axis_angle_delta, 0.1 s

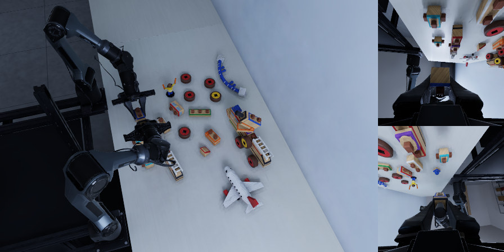R 187 -1 188, -13 85 -51, -99 -12 6, 31. L 180 56 175, 7 -88 -47, 99 11 -5, 31. Camera 180 -662 1129, 15 54 -83, 97 -26 0

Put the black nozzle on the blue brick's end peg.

right position: -0.7 0.6 0.1; rotation: 0.41 0.81 0.42 0.8; gripper: 2.0
left position: -0.2 -0.6 1.0; rotation: -0.92 0.00 -0.39 2.3; gripper: 2.0
